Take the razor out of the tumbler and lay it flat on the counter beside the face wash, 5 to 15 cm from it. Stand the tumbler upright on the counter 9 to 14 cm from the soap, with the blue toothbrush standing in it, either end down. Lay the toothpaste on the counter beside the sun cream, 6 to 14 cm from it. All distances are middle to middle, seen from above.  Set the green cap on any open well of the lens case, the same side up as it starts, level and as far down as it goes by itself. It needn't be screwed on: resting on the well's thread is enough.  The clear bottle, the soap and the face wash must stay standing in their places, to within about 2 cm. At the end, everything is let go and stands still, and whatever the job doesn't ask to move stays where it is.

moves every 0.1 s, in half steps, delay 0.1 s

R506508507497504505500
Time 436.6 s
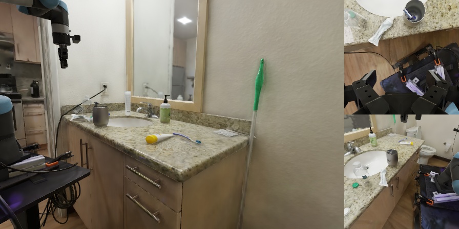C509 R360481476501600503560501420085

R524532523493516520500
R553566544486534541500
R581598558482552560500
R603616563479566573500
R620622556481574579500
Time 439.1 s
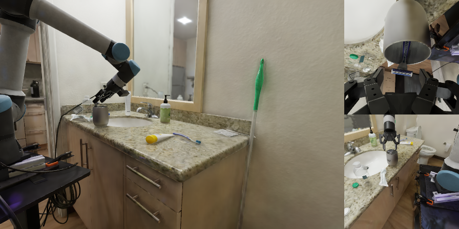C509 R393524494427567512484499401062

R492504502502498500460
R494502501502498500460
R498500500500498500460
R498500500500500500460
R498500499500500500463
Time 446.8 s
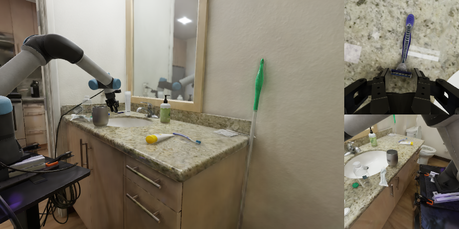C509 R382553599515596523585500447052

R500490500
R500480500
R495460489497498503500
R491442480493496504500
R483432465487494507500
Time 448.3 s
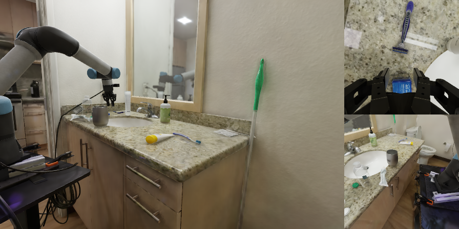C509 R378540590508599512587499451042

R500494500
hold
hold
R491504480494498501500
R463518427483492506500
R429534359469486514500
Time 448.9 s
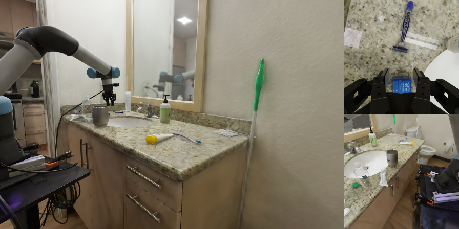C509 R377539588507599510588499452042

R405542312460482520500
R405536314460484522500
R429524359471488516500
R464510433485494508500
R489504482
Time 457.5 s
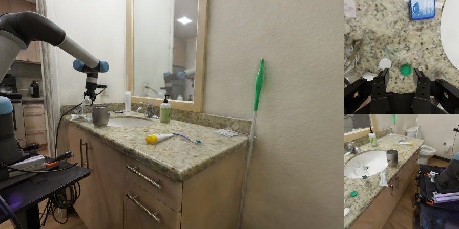C509 R348538561491598485583500444042

R490536468487458505500
R485550458481444507500
R487550458482444509500
R490538469485460506500
R496520484493480504500
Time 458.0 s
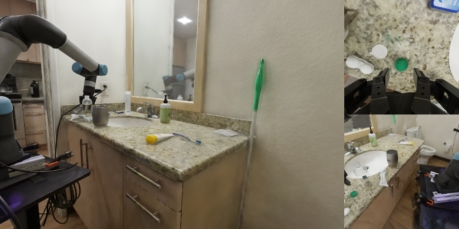C509 R345545554493596471597500477042

R499512494496496501500
R500508498
R500508498
R500506500
R500506500
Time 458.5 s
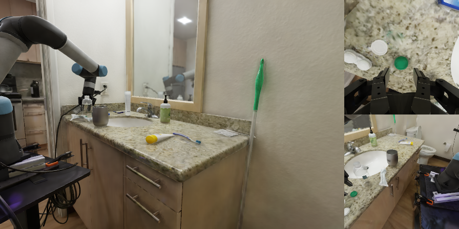C509 R345546553494595470598500479042

R500504500
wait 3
R500504498
R500508498
R499516494
R498522492
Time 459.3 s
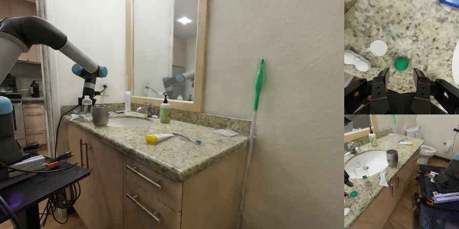C509 R345548553494595470598500479042

R498526490
R498526490
R498526490
R498524490
R499518494
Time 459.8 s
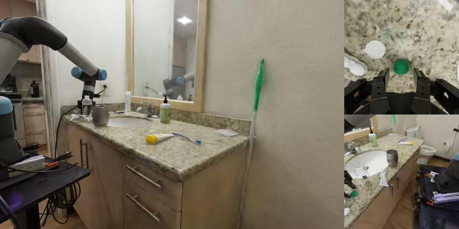C509 R345553551494595470598500479042

R499512496
R500506498
R500504498
R500502498500500500494
R500502498500500500494
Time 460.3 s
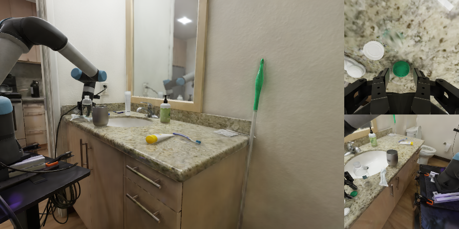C509 R344554551494595470598500479042

R500502498500500500494
hold
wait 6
R500498500500500500494
R500498500500500500494
R500498500500500500495
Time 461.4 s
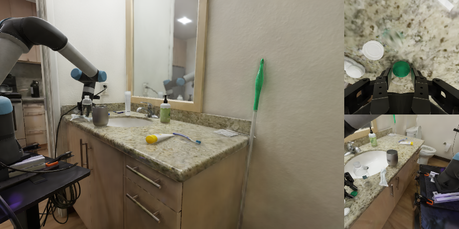C509 R344555550493595470598500479033

hold
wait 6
R501490504
R500482506
R488464511500504500470
R477450514500510500470
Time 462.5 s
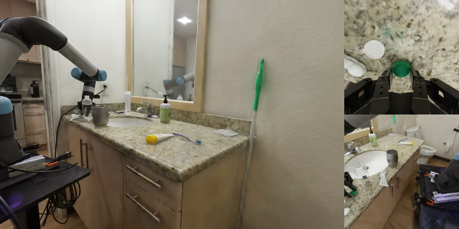C509 R344553551493595469598500479030

R462442514502516500470
R455446511502520500490
R459460508500516500490
R469472508500514500490
R484486504500506500490
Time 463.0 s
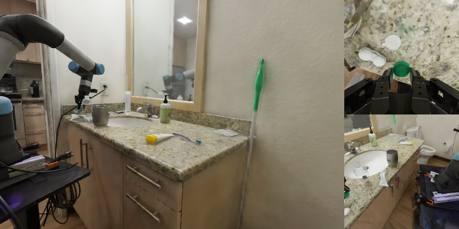C509 R336542553490595470594499467029

R492496502
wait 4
R498502500500502500490
R496504501502510500490
R494506501504520499490
R490506502503530497490
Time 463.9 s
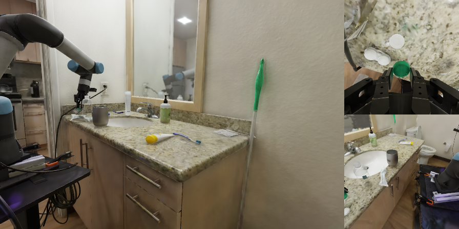C509 R335541554489595472593499462029

R488506503503538497490
R486506503503546497490
R484508502505552497490
R484506502503558497490
R482506501503560497490
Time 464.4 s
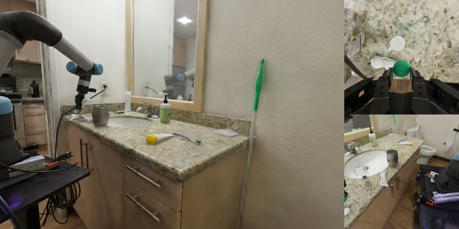C509 R331543555483596480575499434029

R482504501502562500490
R482504501502562501490
R482502501501562504490
R484502500499560504490
R484500500499556504490
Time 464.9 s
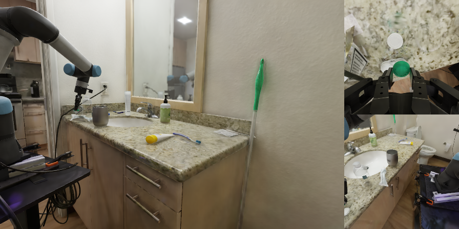C509 R327544556476597491536500407029

R487500499500550506490
R487498497500544506490
R491498496497536505490
R493498498497528503490
R497500497499516502490
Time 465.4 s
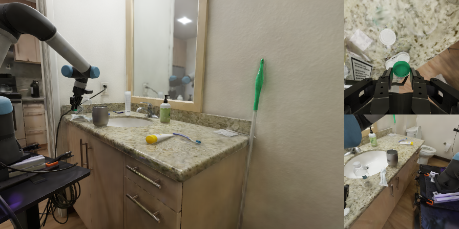C509 R323544556470595500500500400029

R499500496500508502490
hold
hold
hold
hold
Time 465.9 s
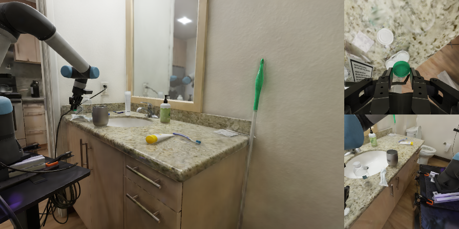C509 R323544556469595501496500400029

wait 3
R500506500
R498510500
R498522500
R496530499
R496536499
R498534499
R498530499
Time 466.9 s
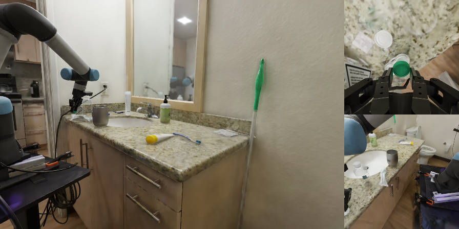C509 R323548556469595502496500400029

R498524499
R498518499
R498514499
R498512499498500500514
R498510499498500500512
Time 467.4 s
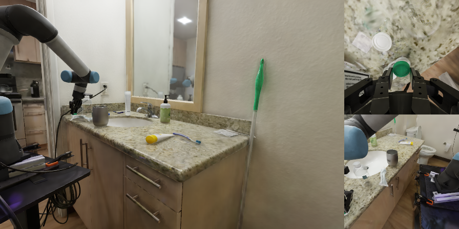C509 R323551556469595502496500400029

R498508499498500500512
R498508499498500500506
R498508499
R498504499
R500502500
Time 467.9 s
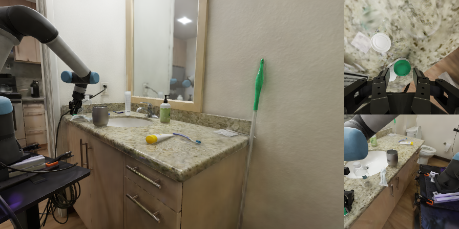C509 R323552555469595501496500400041

hold
hold
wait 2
R504484501
R506470500
R510434499500510498500
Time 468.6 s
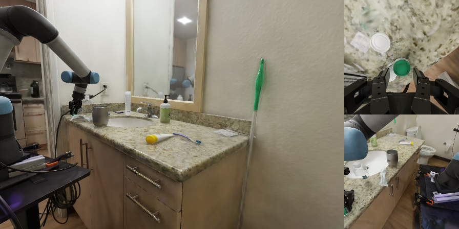C509 R323551555469595500496499400041

R513406501500518498500
R511378501497532497500
R507370502495538497500
R502364501495544495500
R502364501495542495500
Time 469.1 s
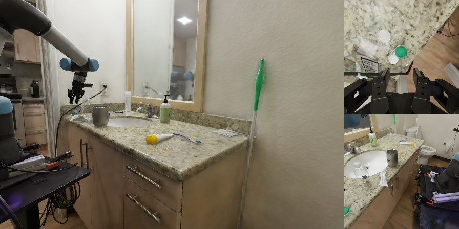C509 R324527555471596504473496404041

R502368501495540495500
R502374501495538497500
R502404500497530497495
R500430500500522498495
R500466498500510498500
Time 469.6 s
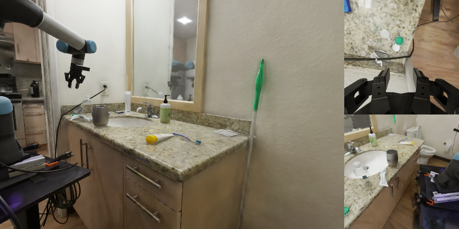C509 R325505556475597507450493414038

R500480500
R500494498
R500494500
R500496500
R502496500
hold
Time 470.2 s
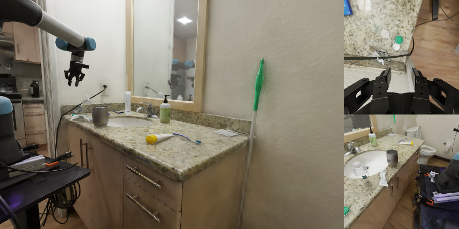C509 R325502556475597507447493415036

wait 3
R507500496500502500500
R529504491498512499500
R561510478495528497500
R596516465491544496500
R621520449488558495500
R640522436486570493500
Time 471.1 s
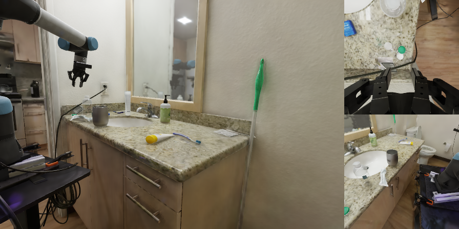C509 R336503551479597508432492427036

R653528418485580491500
R659530404485586491500
R657534388485590491500
R652536375486594493500
R639540366486596493500
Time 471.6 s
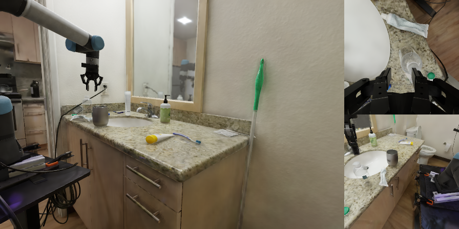C509 R370509531490599507402492483036

R626540361488594493500
R610538363487590491500
R592538367487584491500
R576536376490578492500
R558532388492568494500
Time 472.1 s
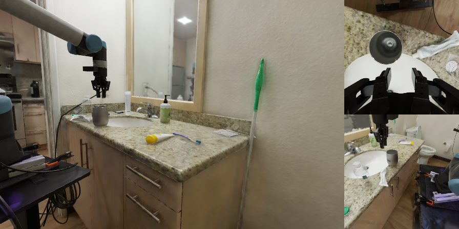C509 R396518501500600501414500552036

R542526407495556495500
R530520431495542495500
R516514457497526497500
R508508482498512499500
R500504494
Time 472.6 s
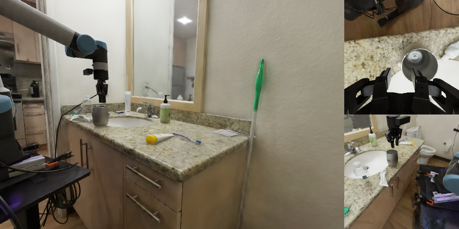C509 R404522484503600496438505578036

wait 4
R500508500
R500512500
R500520498
R500526498
R500532498
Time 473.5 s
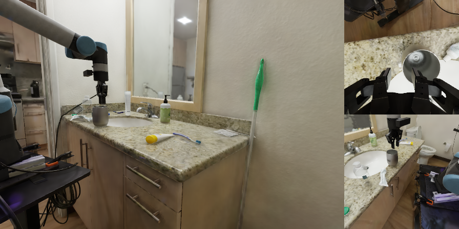C509 R404525484503600496439505579036

R500534500
R500532498
R500532500
R500530500
R500528500
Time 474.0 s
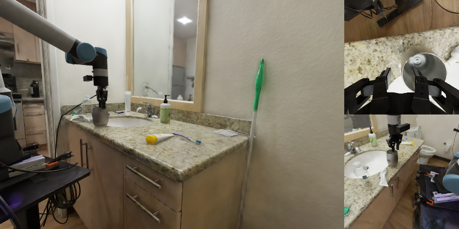C509 R404531483503600496439505579036

R498520500
R498514500
R500508500
R500506500
R500504500500500500464
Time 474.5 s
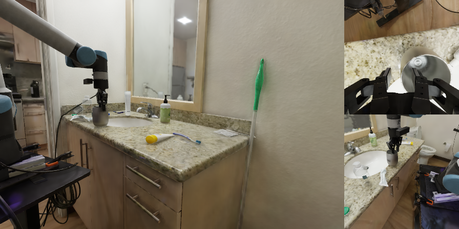C509 R404534483503600496439505579036

R500504500500500500464
R500502500500500500465
R500502500500500500480
R500500500500500500494
R500500500500500500495
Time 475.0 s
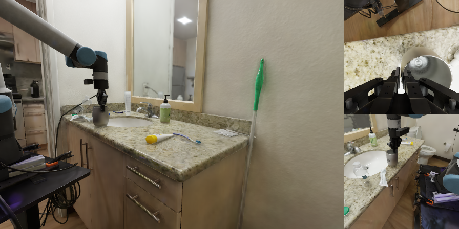C509 R404535483503600496439505579005

R498500500500500502495
hold
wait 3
R500492500
R500482500
R504460501
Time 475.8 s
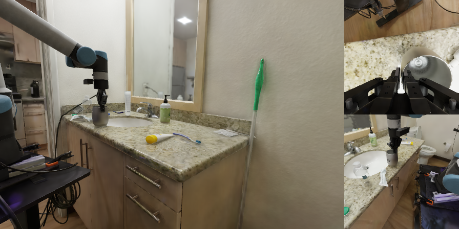C509 R404534483502600496439505579005

R509442502500502498495
R517432504501506498495
R523434502501510498495
R526450504502510500495
R523464502500510500495
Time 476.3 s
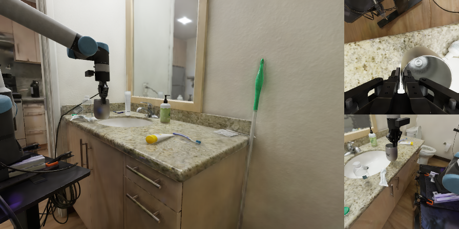C509 R407522483502600495442505582005

R515482502
R509490502
R502494501
R502494501
R502496501
